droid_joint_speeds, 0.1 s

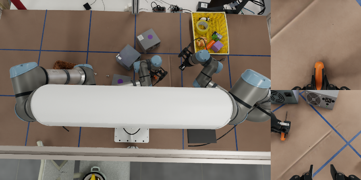R joints 45 -89 112 -61 117 13, 440 -375 140, 16 19 -97, 76 -65 0, 46. L joints -21 -163 -50 -102 -104 54, 394 -161 18, 0 0 -100, -76 65 0, 24. Camera -147 -9 1627, 25 -1 -97, 1 -100 1

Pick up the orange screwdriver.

[0.00, 0.00, 0.00, 0.00, 0.00, 0.00, 0.48, -0.02, 0.06, -0.24, 0.18, -0.01, 0.00, 0.55]
